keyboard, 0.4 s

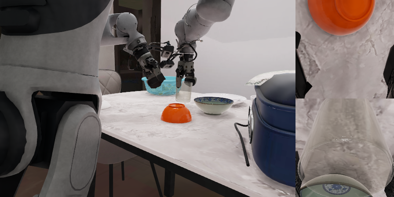R 166 130 1003, -5 100 2, 72 2 69, 79. L 45 92 819, 52 82 -26, 16 -39 -91, 71. Camera 222, 0 18 98, 100 0 0

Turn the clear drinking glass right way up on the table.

R> f17 s1 k1 q1 l1 x28 L> d44 f35 s30 i15 e9 j12 x2
